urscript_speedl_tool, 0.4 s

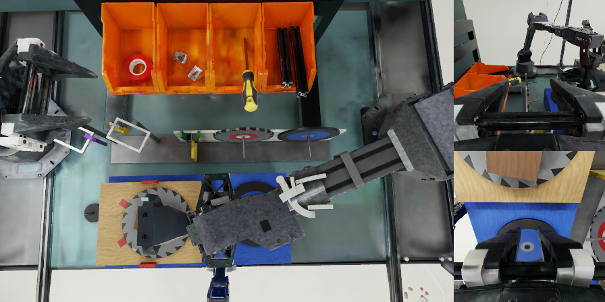R -3 533 -40, 4 100 0, -3 0 100, 26. L -193 353 135, 100 -4 -2, -2 -3 -100, 61. Camera 682, 2 99 16, 100 -2 0

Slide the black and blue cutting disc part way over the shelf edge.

speedl(in_tool([0.002, 0.001, 0.017, 0.00, -0.01, 0.00]), a=5) # right
rq_move(151) # right
speedl(in_tool([0.000, 0.000, 0.000, 0.00, 0.00, 0.00]), a=5) # left
rq_move(0) # left
